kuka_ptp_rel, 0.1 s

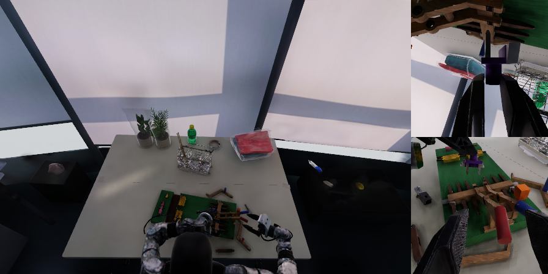R joints -2 -78 26 21 73 -27 72, 251 -237 123, 48 84 -25, 87 -50 -1, 50. L joints -57 20 -59 -17 79 -14 -75, 298 -76 117, 68 -39 -61, 26 92 -30, 14. Camera -104 -17 1073, 69 -1 -73, 2 -100 3

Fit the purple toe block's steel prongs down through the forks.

R: GRIP(51.3)
L: PTP_REL {A1 -0.65, A2 -2.88, A3 -2.41, A4 2.22, A5 3.35, A6 0.51, A7 -2.73}
L: GRIP(0.0)
